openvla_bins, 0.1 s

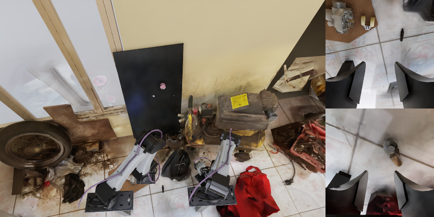R 282 493 1303, -13 37 92, 82 -48 31, 51. L -94 442 1216, 6 31 95, 100 -4 -6, 56. Camera 1443, -2 -54 -84

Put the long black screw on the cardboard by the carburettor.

128 127 128 128 128 127 151 134 132 130 127 129 128 149
